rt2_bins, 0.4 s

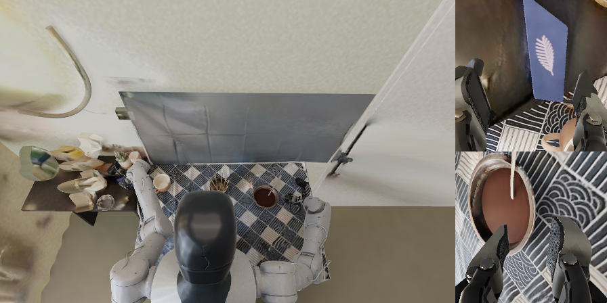R 490 -424 87, 54 49 -68, -6 -79 -61, 36. L 565 480 153, 24 51 -83, 92 -40 1, 75. Camera -105 -49 1424, 56 -3 -82, -1 -100 3

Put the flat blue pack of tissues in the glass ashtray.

0 128 128 128 128 128 128 182 135 122 129 129 128 127 96
